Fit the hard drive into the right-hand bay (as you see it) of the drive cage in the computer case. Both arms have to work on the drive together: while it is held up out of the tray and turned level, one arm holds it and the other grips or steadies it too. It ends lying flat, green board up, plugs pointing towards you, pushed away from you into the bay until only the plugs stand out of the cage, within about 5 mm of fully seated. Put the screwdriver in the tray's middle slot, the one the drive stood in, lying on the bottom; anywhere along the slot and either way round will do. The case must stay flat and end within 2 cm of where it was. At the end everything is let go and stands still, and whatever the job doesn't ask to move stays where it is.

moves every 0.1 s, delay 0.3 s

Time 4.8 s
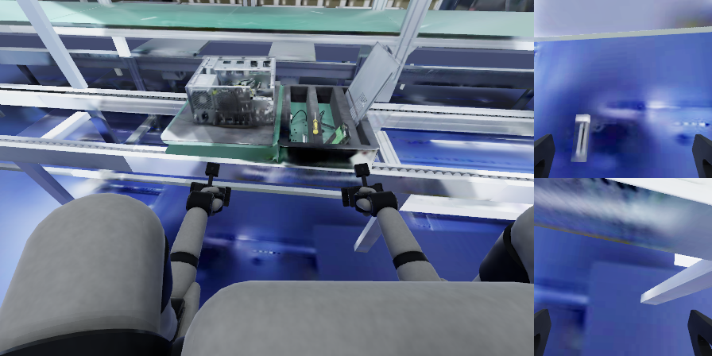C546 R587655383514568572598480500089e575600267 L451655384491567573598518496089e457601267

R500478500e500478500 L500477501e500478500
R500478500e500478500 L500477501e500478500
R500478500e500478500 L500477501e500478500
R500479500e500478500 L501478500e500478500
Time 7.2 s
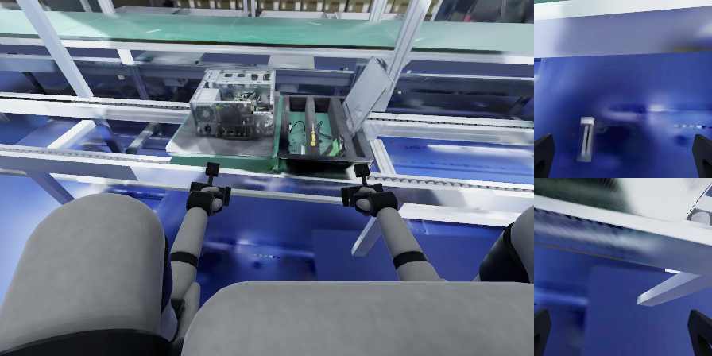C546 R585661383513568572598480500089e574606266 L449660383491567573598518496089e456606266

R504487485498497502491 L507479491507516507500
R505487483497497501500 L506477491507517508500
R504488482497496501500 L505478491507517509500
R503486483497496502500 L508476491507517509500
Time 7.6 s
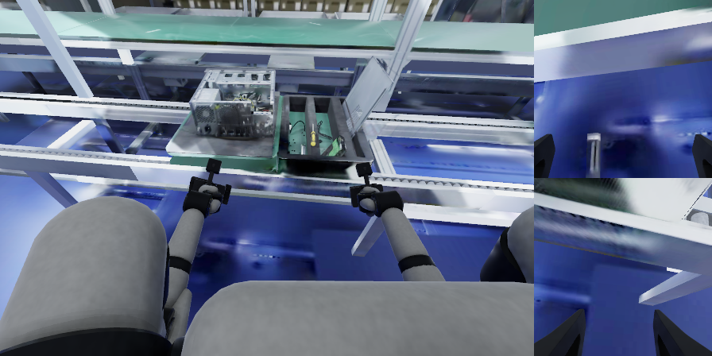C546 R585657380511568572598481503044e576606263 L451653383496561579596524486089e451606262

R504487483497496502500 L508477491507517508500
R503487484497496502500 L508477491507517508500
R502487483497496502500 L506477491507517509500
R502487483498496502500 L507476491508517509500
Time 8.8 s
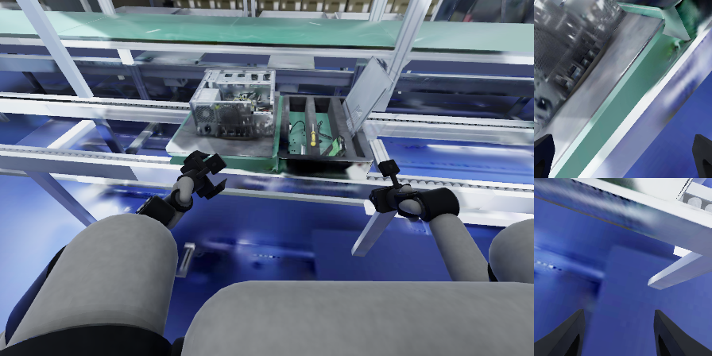C546 R590641361496575566597488519044e591603247 L461621375539536585554565447089e424591249

R500488483497496502500 L506476492508514513500
R500488483497496502500 L507475492507514512500
R501487483497496502500 L507475492507514512500
R501486484497496502500 L506475493508514513500
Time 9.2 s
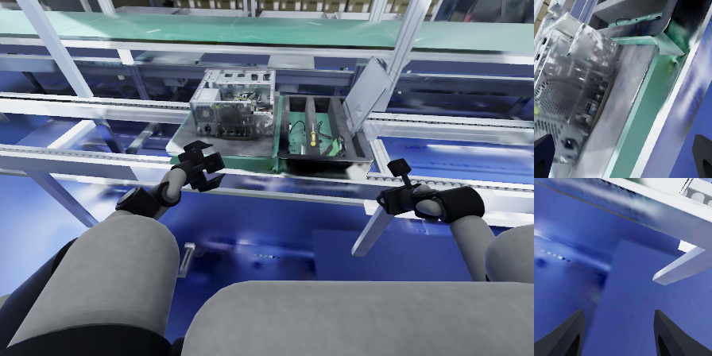C546 R591635355491576564596491525044e595601243 L463610372551533579532578446089e418584249

R500487483497495502500 L507474493508515513500
R500487483497495502500 L507472494508514512500
R500488483497496502500 L505472494508514512500
R499493490498497501500e511488494 L503484496505508508500
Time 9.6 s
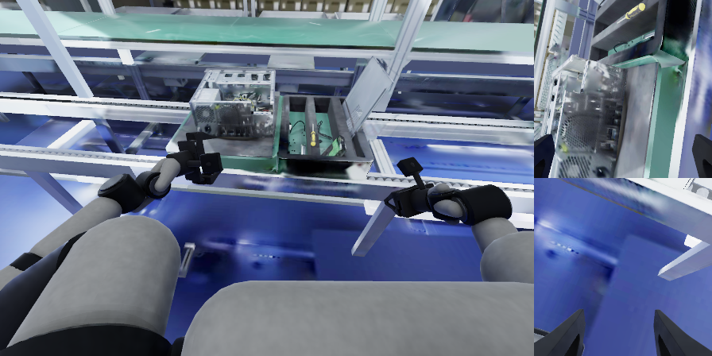C546 R593629349486578561595494530044e598599239 L467601369561534572508587451089e414577250

R498495490498497501500e512487494 L501486498504507507500
R501493490498497501500 L502486497505508508500
R503491490 L502484497505509508500
R496495493 L498489500503504505500
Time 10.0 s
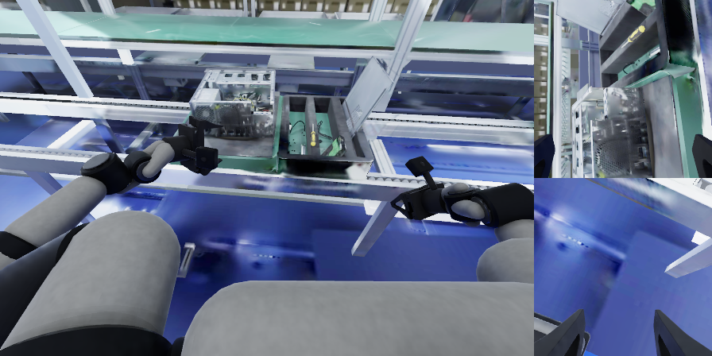C546 R593625344481579558594497534044e602595235 L469591367568536565489591461089e411570253

R497497494498498501500e507491497 L497493500502503504500
R498496494498498501500e509488497 L499493499502504504500
R502494495 L500493499502504505500
R500496495499499500500 L499491500502503505500
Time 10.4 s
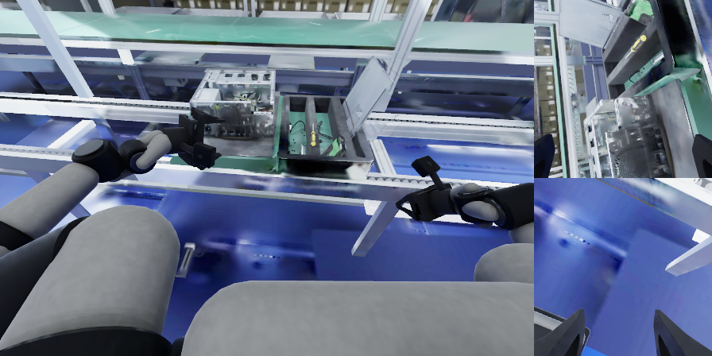C546 R593623341479579557593498536044e604593233 L471586366571537560479592468089e410567255

R499497495 L500493499502504504500
R498496495499498501500 L500493498502504504500
R498496495e508488496 L498492500502503504500
R498498496e508489498 L498497500
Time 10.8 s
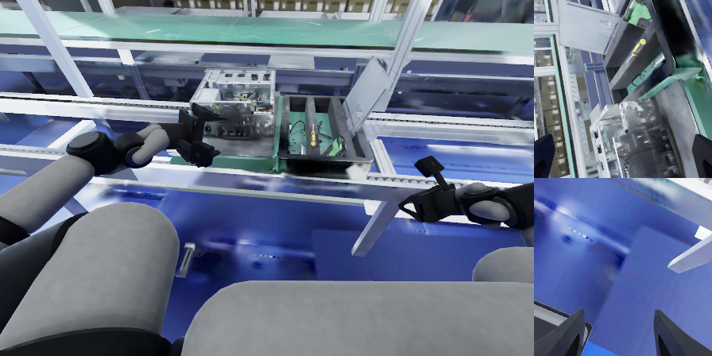C546 R594621339479580556593498537044e606590232 L472583365572539557473592472089e409564256

L497499501
L497501501
L497502501
L497501501
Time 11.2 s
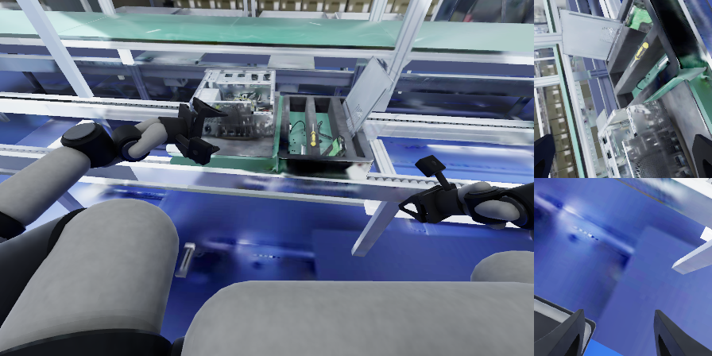C546 R593620337477580555592500539044e608588231 L472581364573540556469592476089e409563257

L498501501
hold
hold
hold
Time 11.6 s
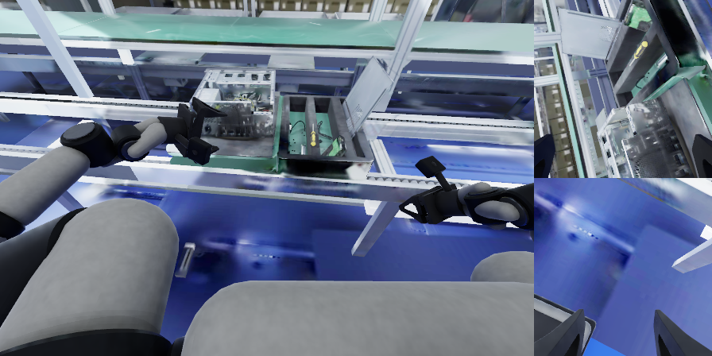C546 R593620337477581555592500539044e608588231 L472581365573540556468592476089e409563257

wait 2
B504503498
B508506495
B512509494
B515511493
B516512493
B516512493
B516512493
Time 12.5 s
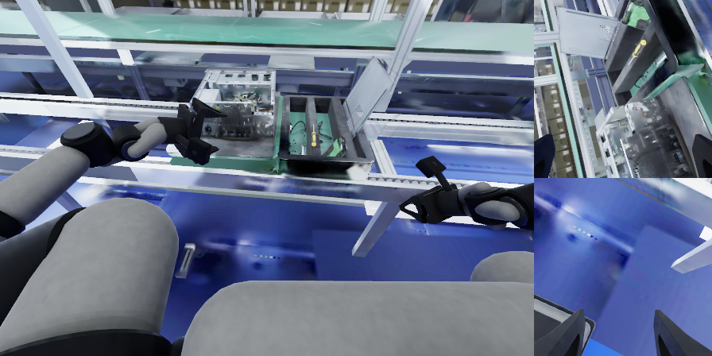C546 R594619339478581555592499539044e608586232 L472580367573541555468591475089e409561259

B516511493
B516511493
B516511493
B516512493
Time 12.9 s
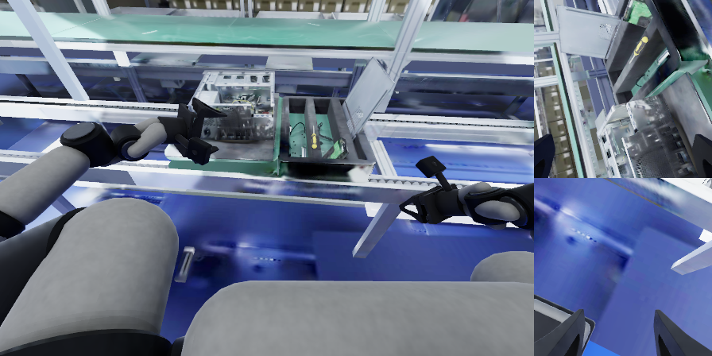C546 R595619339477581555592499539044e609586233 L472580367573541556468591475089e410561259

B516512492
B517512492
B517512493
B517512493
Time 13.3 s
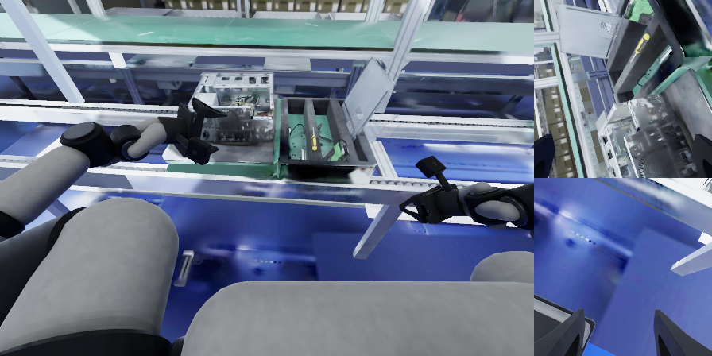C546 R593617338478581555592499538044e606584231 L471577366573541555468591476089e407559259

B516512493
B516512493
B516512493
B516512493
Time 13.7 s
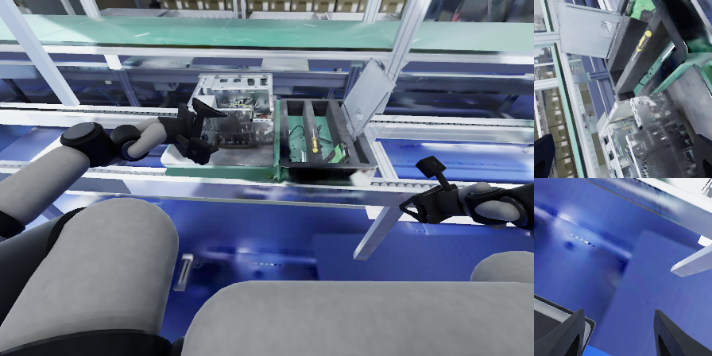C546 R595618336477581555592499539044e609585229 L473579364573541555468591475089e410560256

B516512492
B516512492
B516512493
B516511493
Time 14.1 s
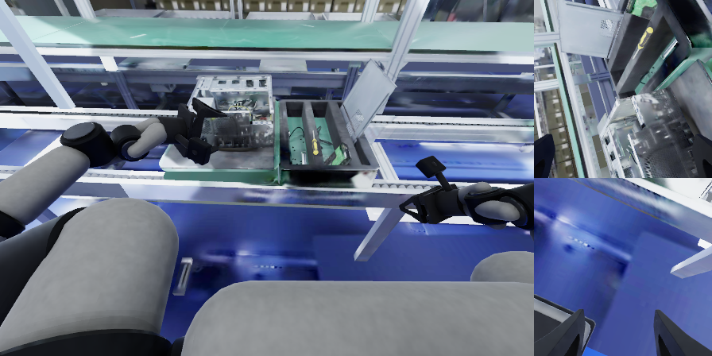C546 R595618338478581555592499538044e609585231 L474579366573541555468591476089e410560259

B516511493
B516511493
B516512493
B517512493
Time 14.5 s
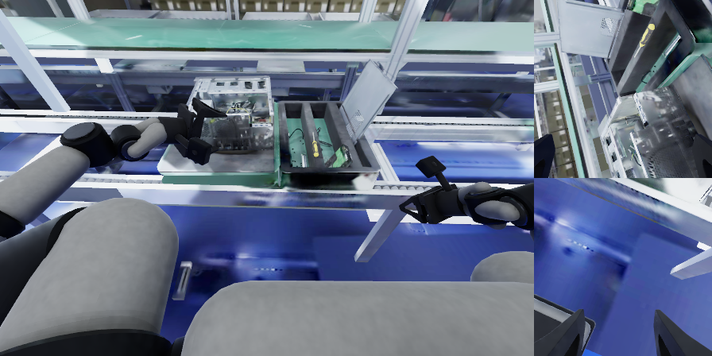C546 R598622342477581555592499539044e613590235 L476583368572541556468591475089e414564260

B517512493
B517512493
B516512492
B516512492
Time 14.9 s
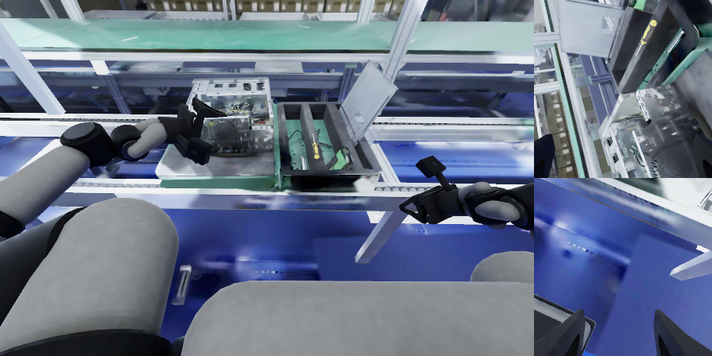C546 R597619342477581555592499539044e612586236 L475580369572541556468591475089e413561261

B516512493
B516512493
B516512493
B516512493
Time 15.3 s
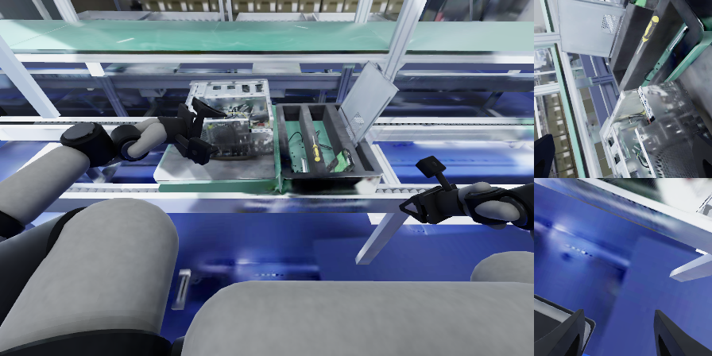C546 R591623339477581555592499539044e606590232 L469584365572541556468591475089e407565257

B516512493
B516512493
B516512492
B516512492
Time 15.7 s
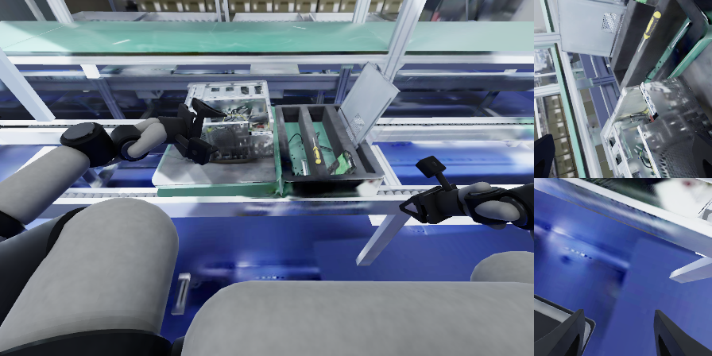C547 R594619340477581555592499539044e608586233 L471580367572541556468591475089e409561258

B516512493
B516512493
B516512493
B516512493
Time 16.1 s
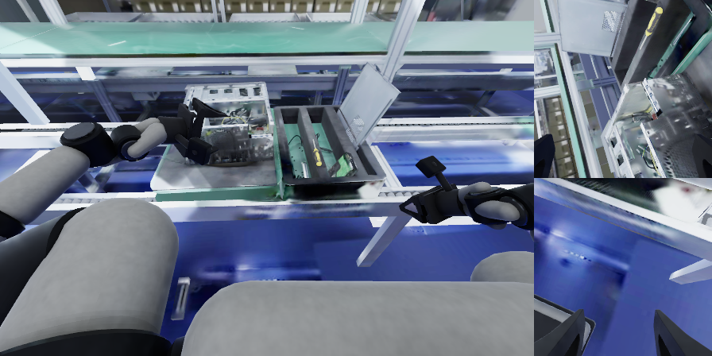C546 R589617340478581555593499538044e602584233 L467578369573541555467591476089e403559262

B517512493
B516512493
B516512493
B516512492
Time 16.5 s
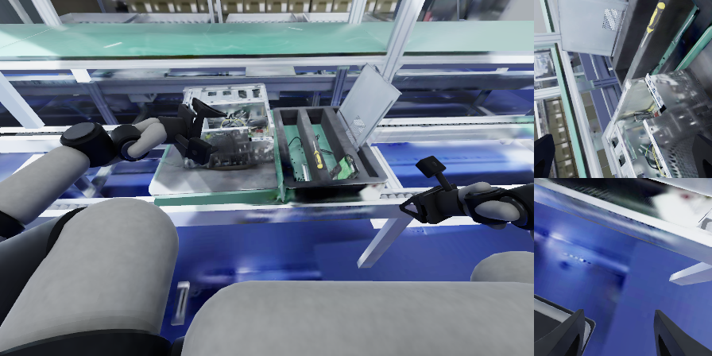C546 R595619339478581555592499539044e609586232 L473580366573541555468591476089e410561259

B516512492
B516512493
B516512493
B516512493
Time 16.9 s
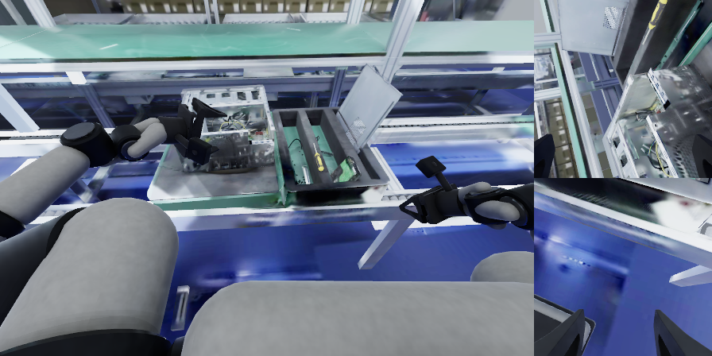C547 R595619336478581555592499539044e609586229 L473580364573541555468591476089e410561256

B516512493
B516512493
B516512493
B516512493
